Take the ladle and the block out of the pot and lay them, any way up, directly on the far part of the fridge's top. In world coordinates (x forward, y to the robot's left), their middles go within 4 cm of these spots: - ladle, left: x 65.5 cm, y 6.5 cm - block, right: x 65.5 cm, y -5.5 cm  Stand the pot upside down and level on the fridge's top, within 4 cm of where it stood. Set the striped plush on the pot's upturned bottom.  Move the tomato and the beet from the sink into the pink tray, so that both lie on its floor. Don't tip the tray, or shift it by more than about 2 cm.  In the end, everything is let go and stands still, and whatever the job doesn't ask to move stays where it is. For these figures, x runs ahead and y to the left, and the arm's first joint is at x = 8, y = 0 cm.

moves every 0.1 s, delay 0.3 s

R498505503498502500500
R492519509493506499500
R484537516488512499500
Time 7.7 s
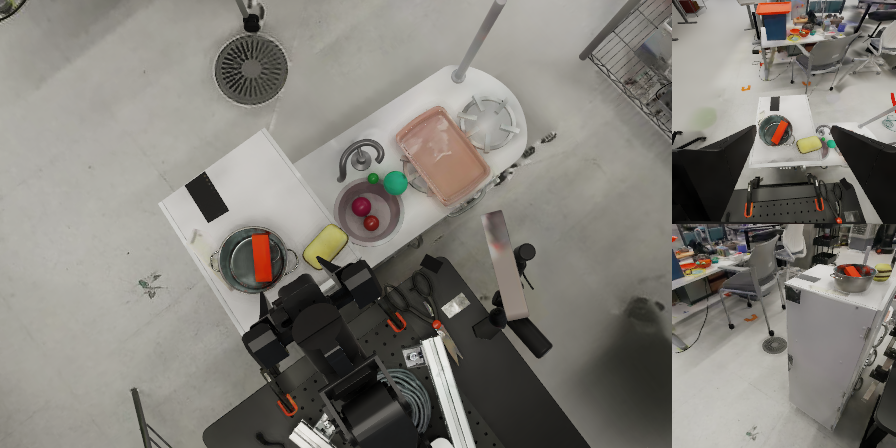C582 R486722258458563565585500553087

R477554520484517497500
R474565520483521495500
R474569515485522494500
R477568510489522493500
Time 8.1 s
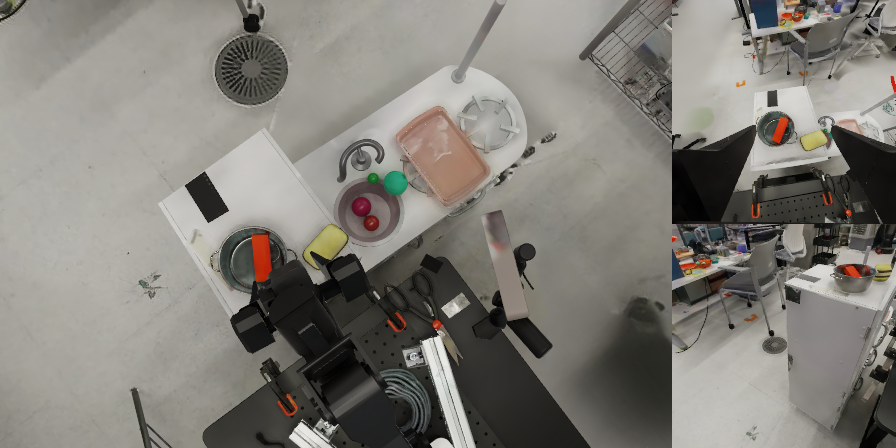C582 R481735264469573561591505540087

R480560505493520493500
R485547502496515493500
R491528500498509496500
R497512500499504498500
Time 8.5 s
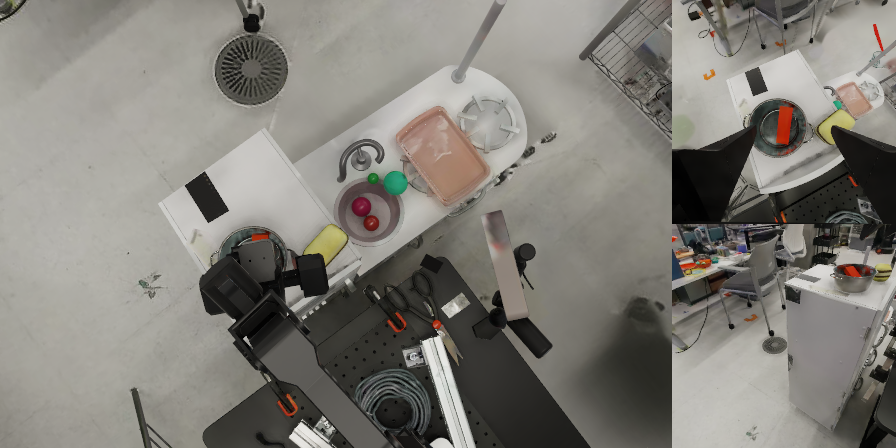C582 R473759267492584554599501514087

R501502500
hold
hold
hold
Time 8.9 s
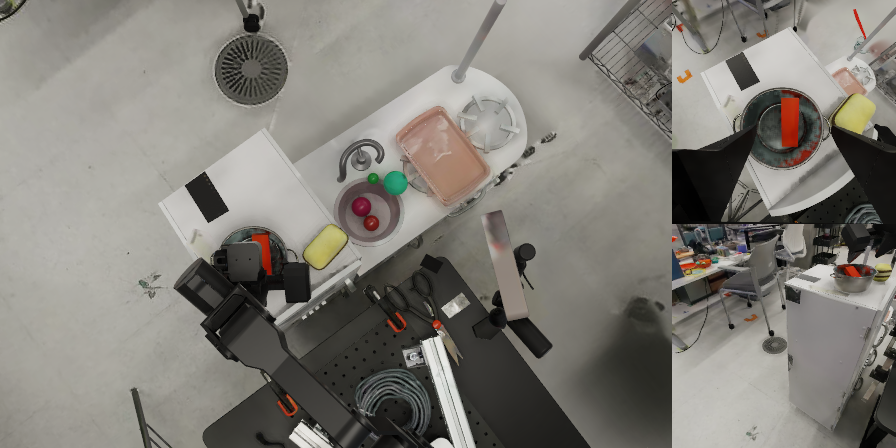C582 R470769267503585552600495503087

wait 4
R499503503500500500494
R499508505499500500494
R499512506499499500488
R499514505499499500488
R499515505499500500488
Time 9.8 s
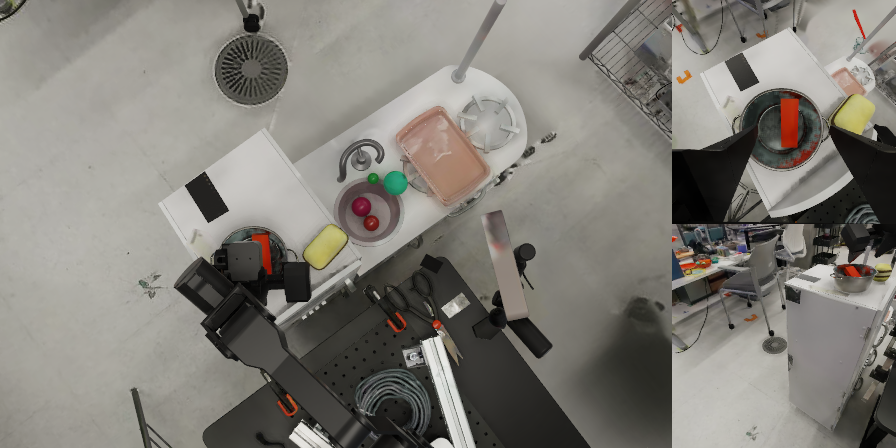C582 R470769268503585552600495503080

R499515506498500500488
R499510504499500500488
R500511504499500499488
R499512504
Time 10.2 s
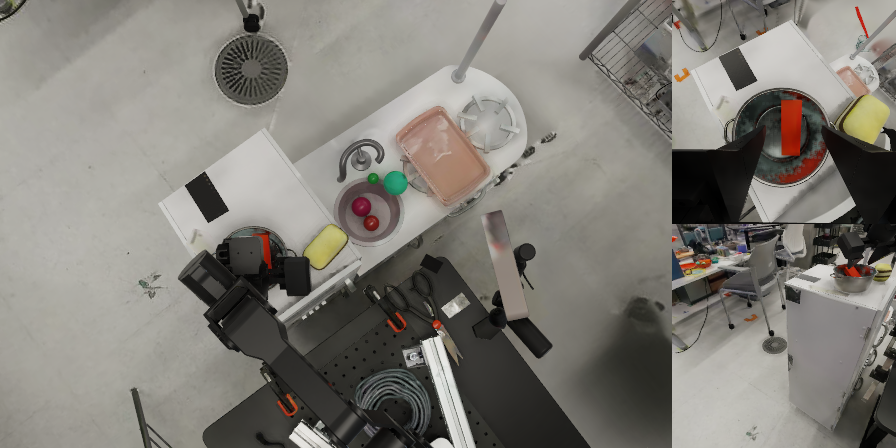C582 R469775271502586551600496503055

R500513504500500500491
R500510503500500500505
R500508503
R499507502
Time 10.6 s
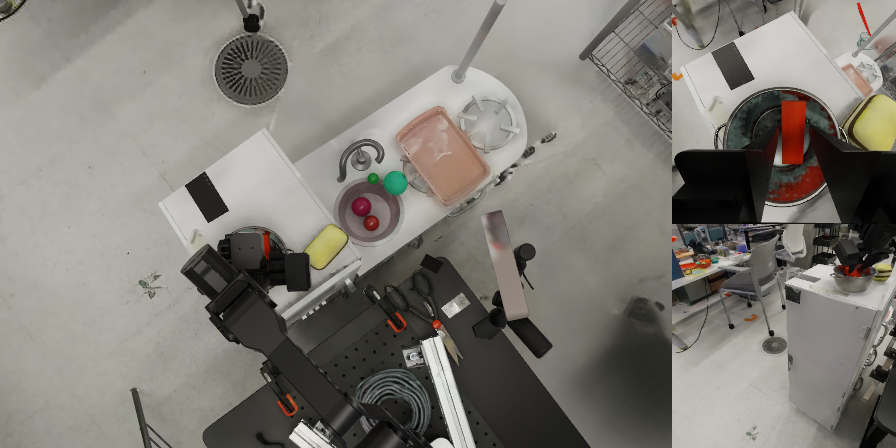C582 R469779272503586550600495503040

R499507502
R500505501499499500494
R500501500500499500494
R500501500500500500488
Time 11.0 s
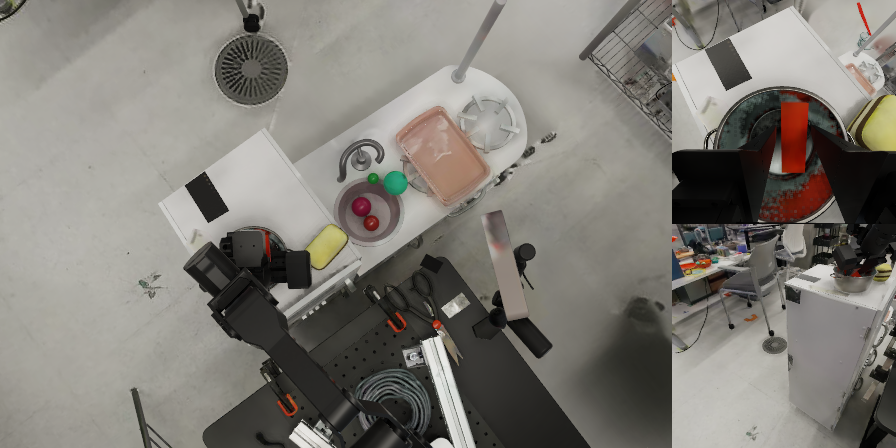C582 R469782273503586551600495503040

R499501500500500500488
R500501500500500500494
R500500500500500500488
R500500500500500500494
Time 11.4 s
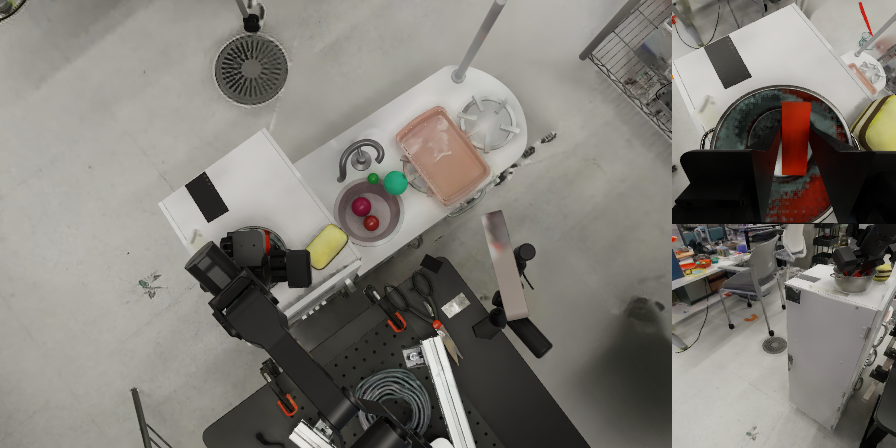C582 R469782273502586550600495504029

R500501500500500500494
R500494500500500500494
R500490499499500500504
R500478501500499500500
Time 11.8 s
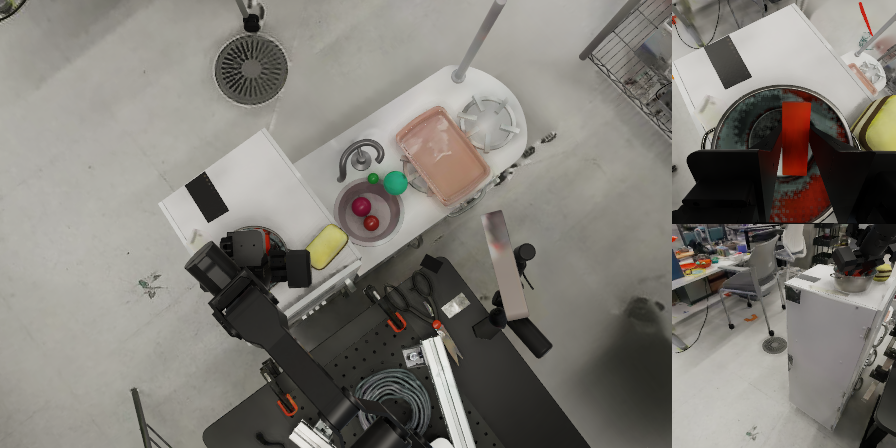C582 R469782273502586551600495504026

R500470504501498500500
R500466517502493501500
R499467527502487501500
R499470530502486501500
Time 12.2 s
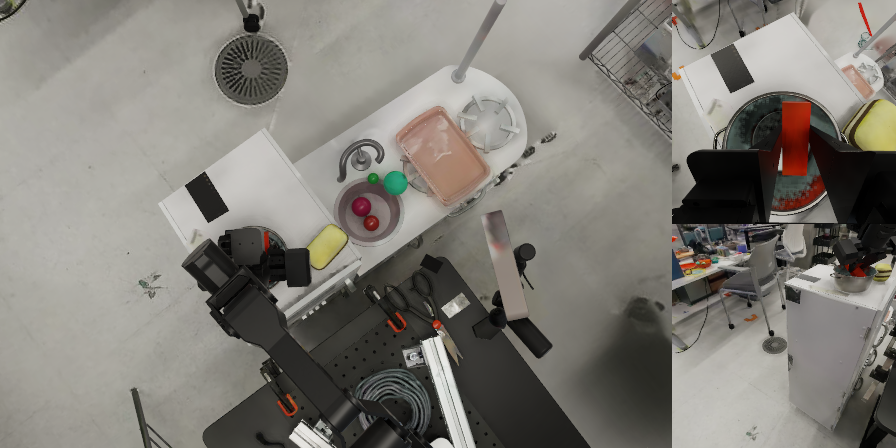C582 R469777274502586550600495504026

R498471528502487501500
R498480520502490501500
R499487513501494501500
R500495505
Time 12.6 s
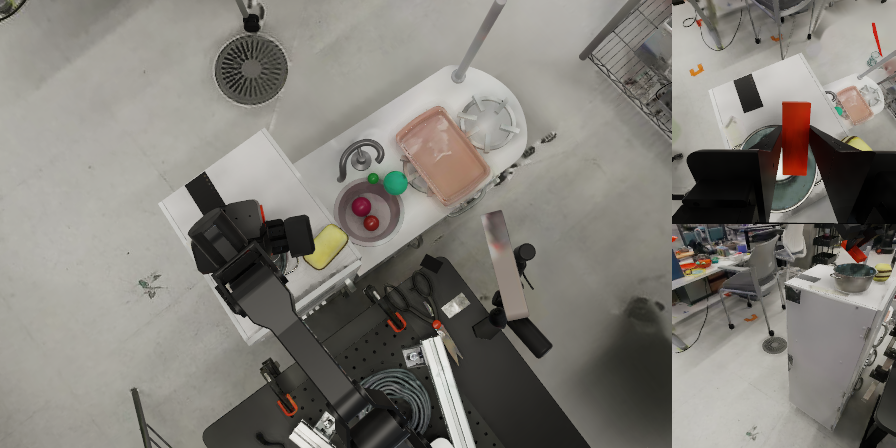C582 R469763286492585552598497521026

R500498501
hold
hold
hold
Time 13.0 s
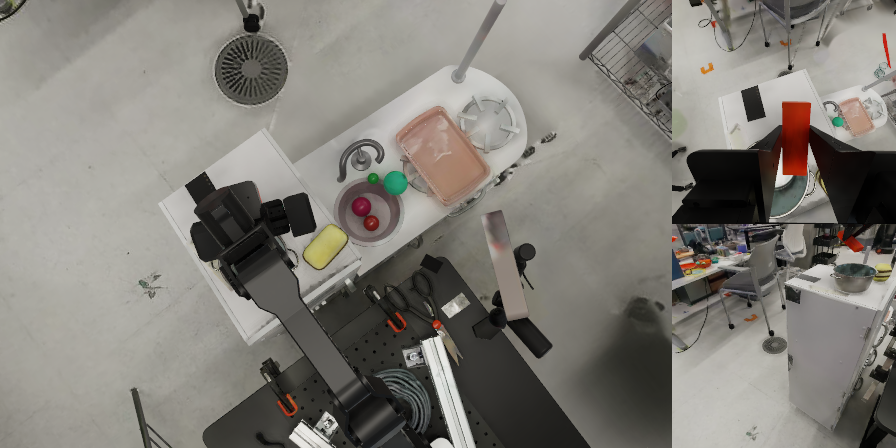C582 R468760289488585552596498527026

R498505508500497500500
R495519526500492500500
R493535547501486501500
R495546557502482502500
R500544554504483502500
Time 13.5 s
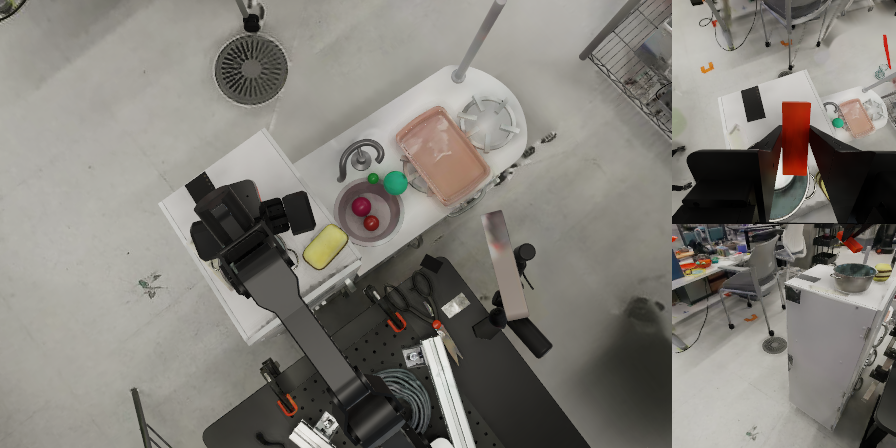C582 R468763293486585551595498531026

R502530537504488501500
R500512515502494500500
R499501503
R499497500
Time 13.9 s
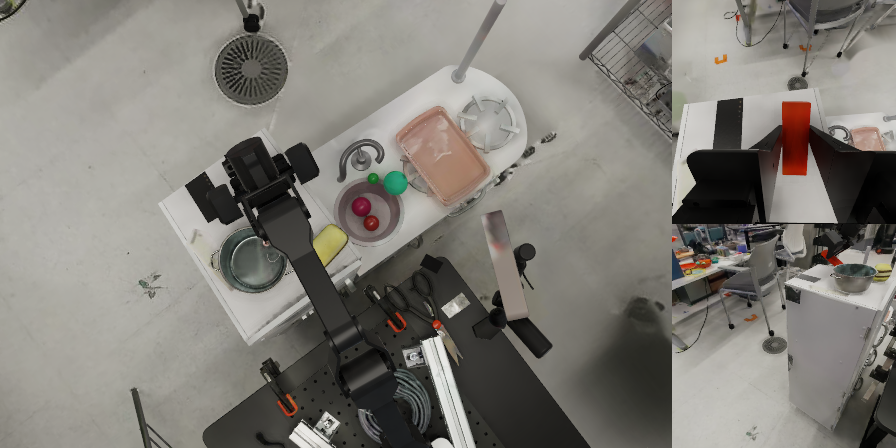C582 R467779311474583549587499549026

hold
hold
hold
hold
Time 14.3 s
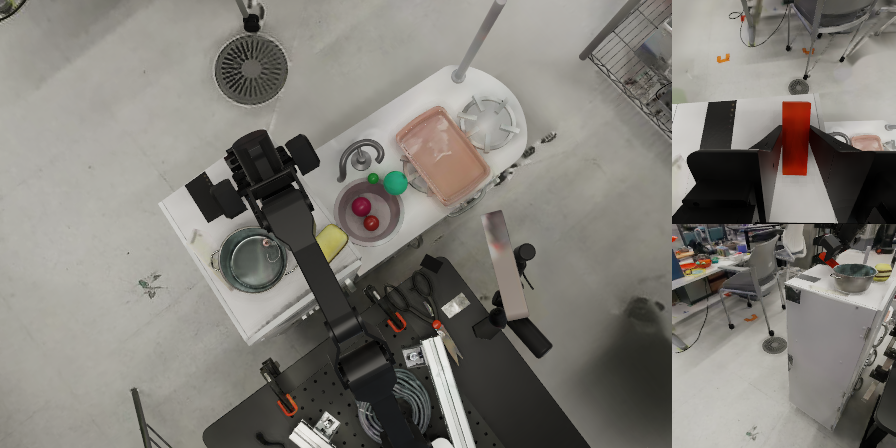C582 R467780313472583549585498552026

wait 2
R500505501499500500500
R501510501
R501512501498500499500
R501513501
R500511501498501500517
R500512500498501499517
R501508499499500499512
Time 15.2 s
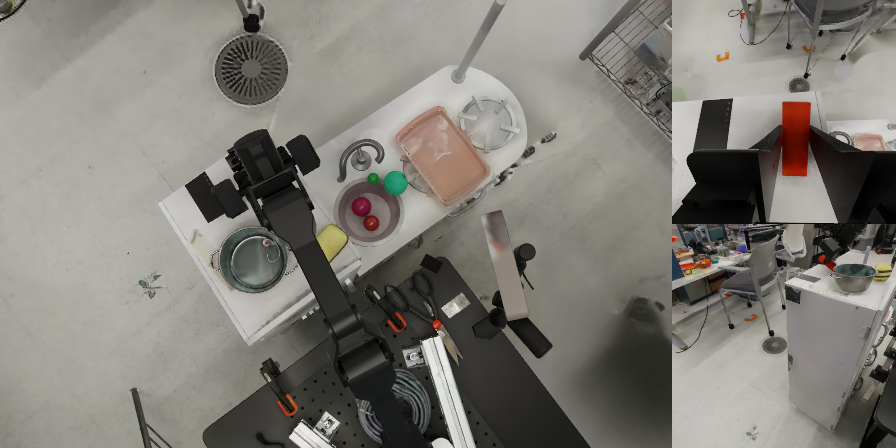C582 R467783313472583548585499552026

hold
hold
hold
R500496499
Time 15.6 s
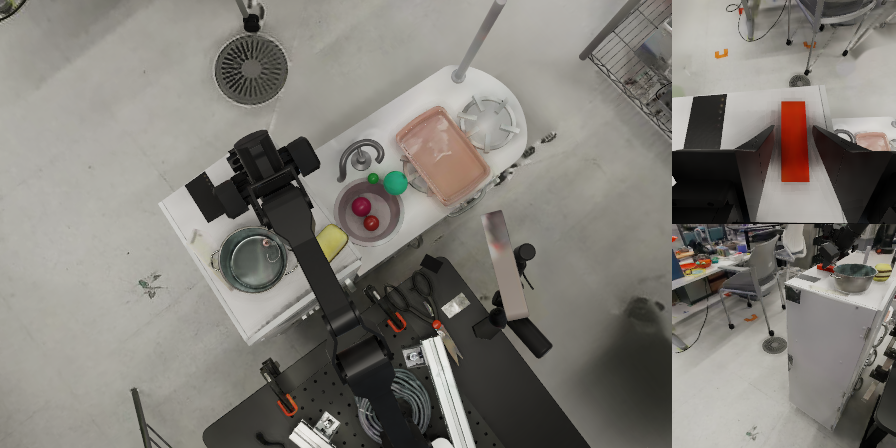C582 R467787313473584546586499552043

R502491498
R502482491499503500500
R504476485498505501500
R503470474497510502494
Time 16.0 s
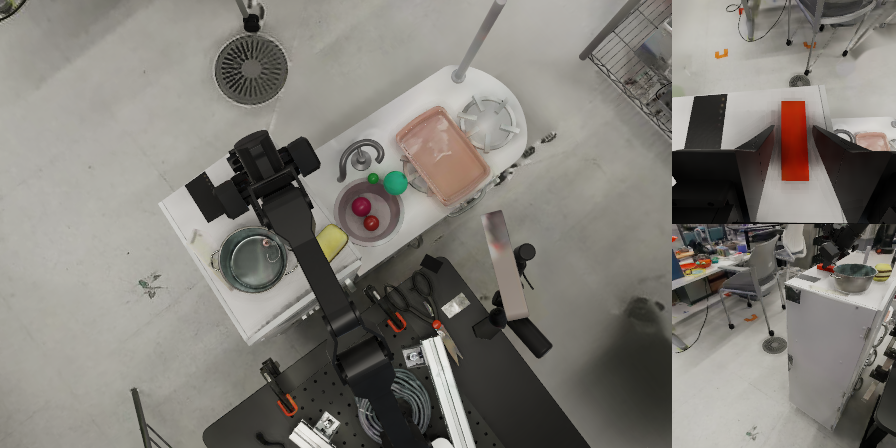C582 R467785313473584546586499552043

R503469466495514502494
R503472466495515501488
R503475470496513501491
R502484480497509501490
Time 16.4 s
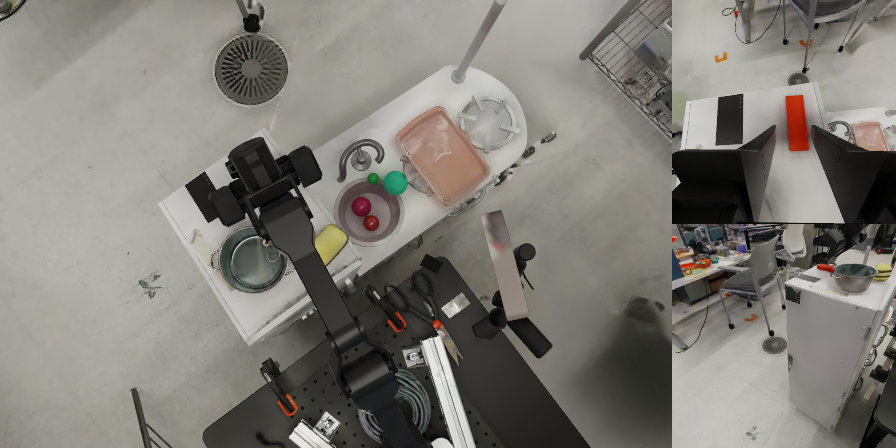C582 R468774304477586546591502541034

R501489488498506501500
R501495495
R500498498
hold
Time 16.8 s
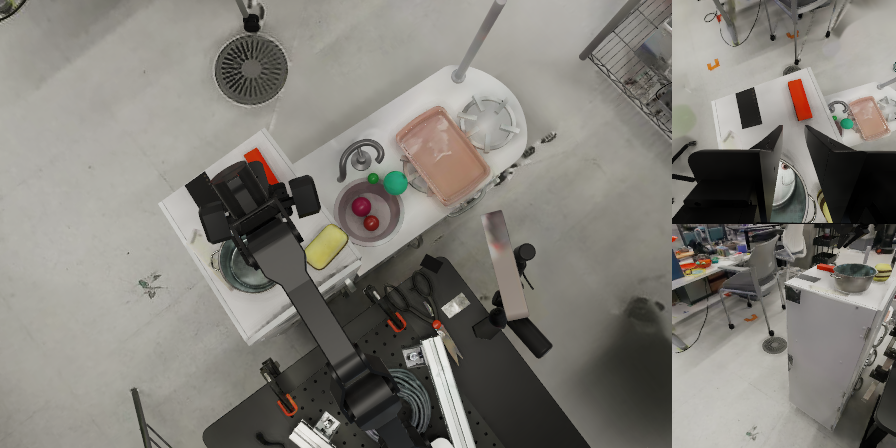C582 R469766295482587545596504528024

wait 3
R500501499
R500503497498504501500
R500505493496508501500
R500507489494512502500
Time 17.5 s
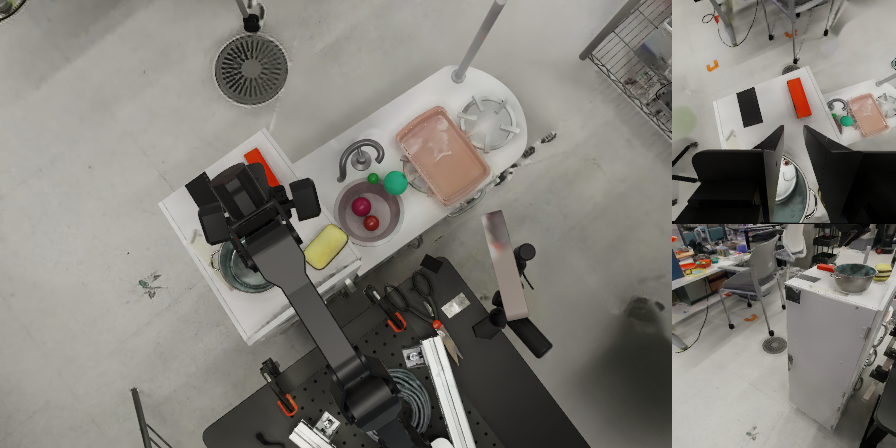C582 R469766295483588545596505527022

R500510486492515503500
R500511484491518503500
R501511484492520502500
R501511483492521502500
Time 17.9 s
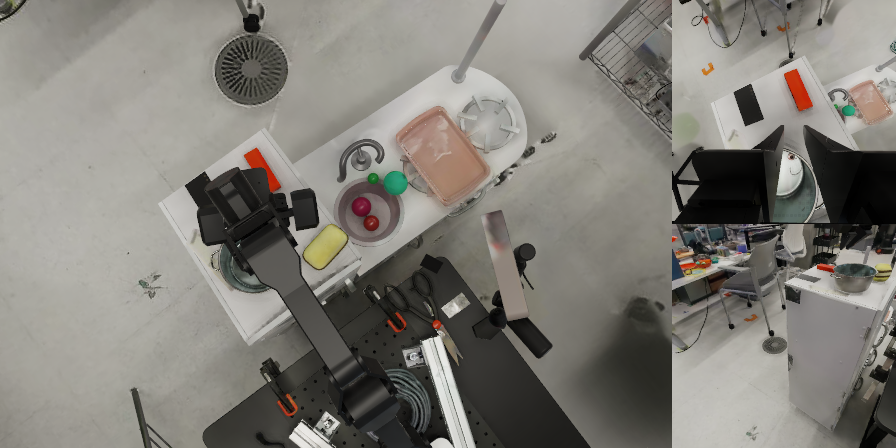C582 R469768291487590541599508512022

R501510482492522502500
R502510483493522501500
R503508484495520500500
R503507485496517500500
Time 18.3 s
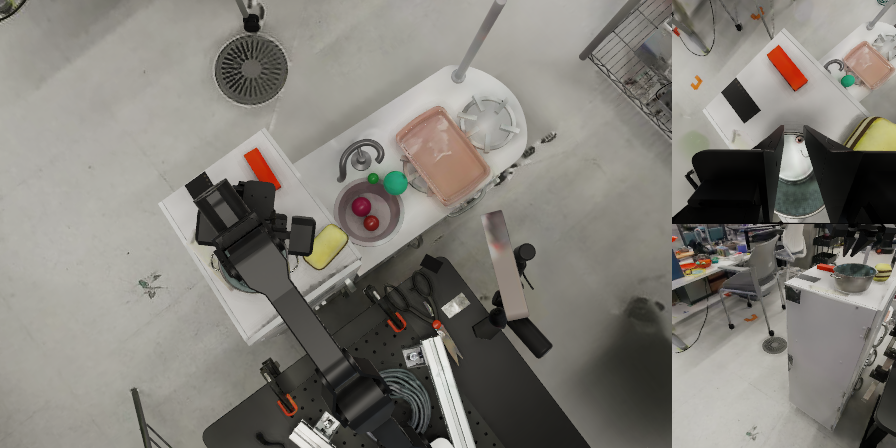C582 R469772285495594535598510485022

R503506488496515499500
R502504491497511499500
R501502495499507500500
R500501498
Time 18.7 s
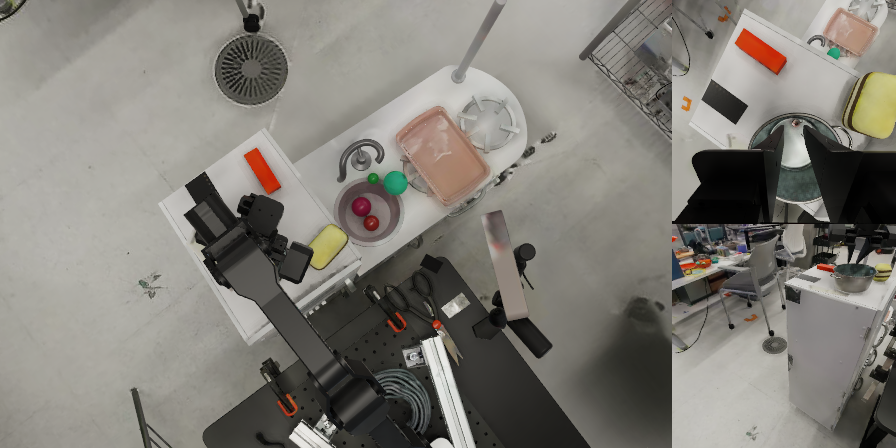C582 R470774278504596528591508459022

hold
hold
hold
hold
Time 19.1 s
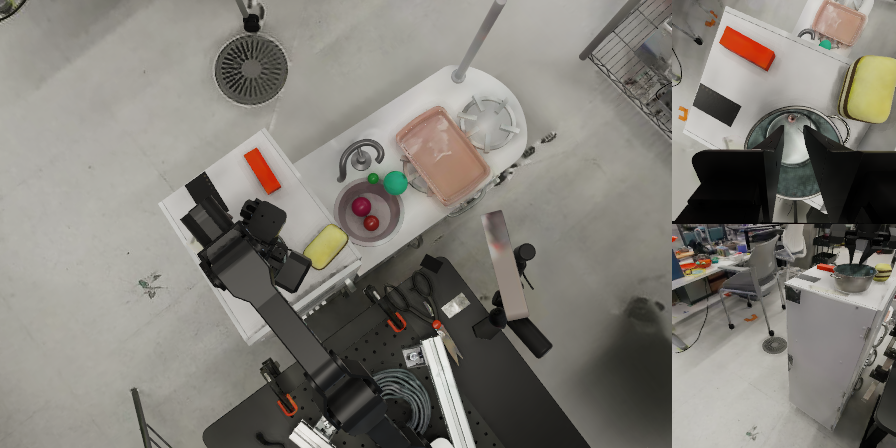C582 R471775276507596526587507452022

R500503501500498499500
R500507501500497498500
R500511501500496497500
R499515501501496497500
R499515501501496497500
R500513501500497498500
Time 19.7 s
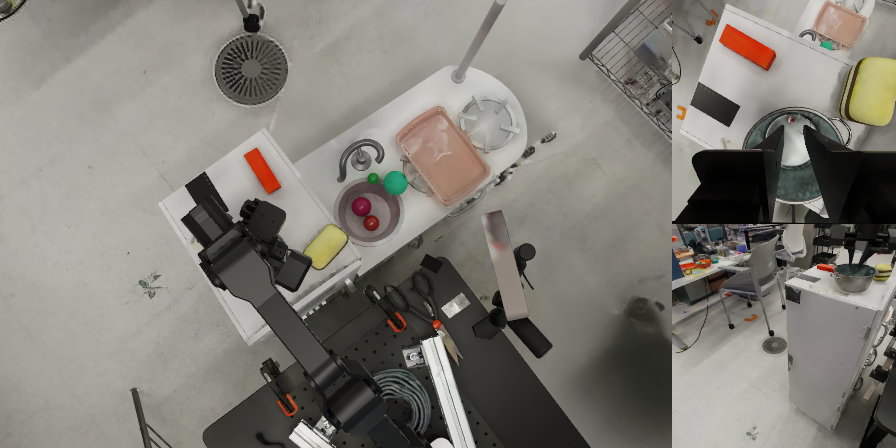C582 R471777277508596527588506454022

R501512502
R501514503
R500510501
R500506500
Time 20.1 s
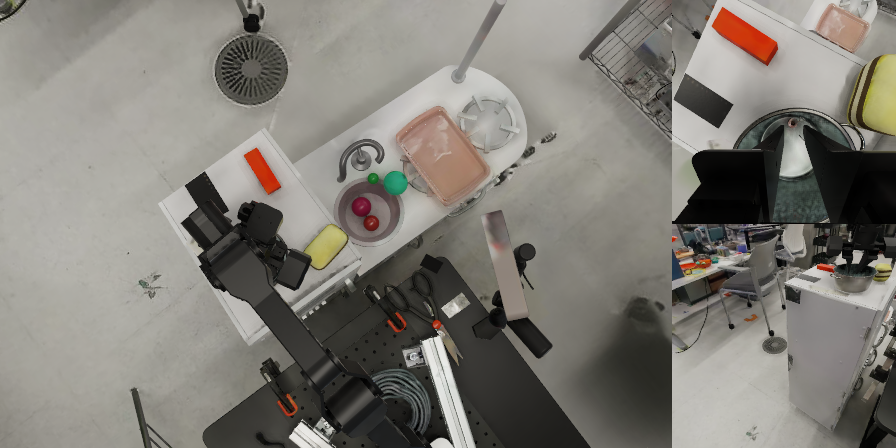C582 R471783277510596528591503458022

R500506500
R500504501500500500495
R499502500500499500495
R499500500500499500492
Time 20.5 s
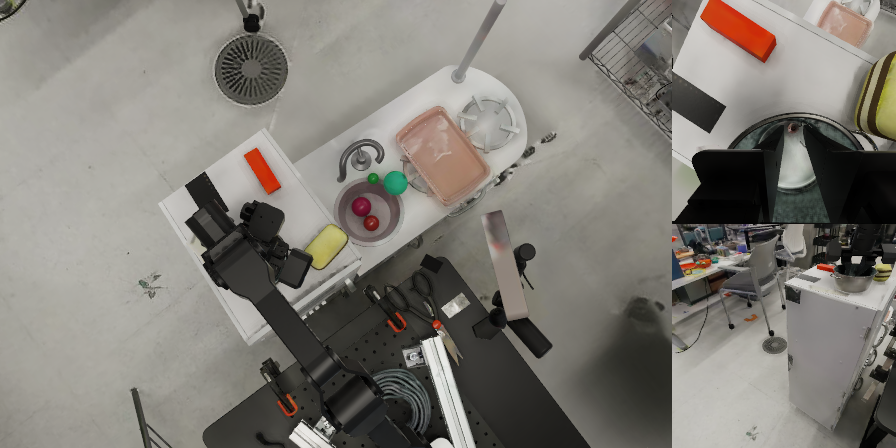C582 R471786278510596528591503458022

R500500499500500500494
R500500500500500500494
R499501499500500500495
R500500500500500500495
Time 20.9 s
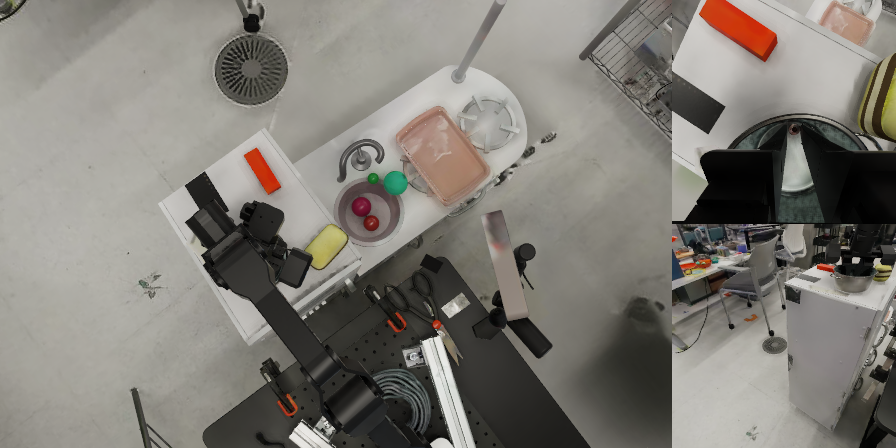C582 R471786278509595528591503458013

R500500499500500500495
R501495499500500500506
R500490498
R498476498
